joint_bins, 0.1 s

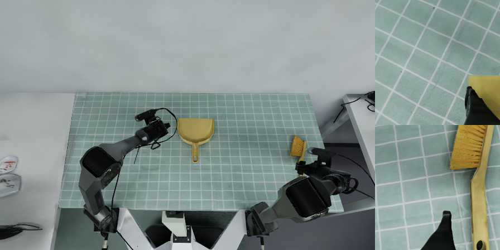R joints -66 89 -43 42 43 -87, 207 -516 97, 47 -2 -88, -14 -99 -5, 64. L joints -38 109 -70 34 51 -86, 368 142 77, 38 24 -89, 47 -88 -4, 27. Camera -90 -37 1031, 46 2 -89, 2 -100 -1

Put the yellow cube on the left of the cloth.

128 128 128 128 128 128 164 140 121 138 129 125 126 41
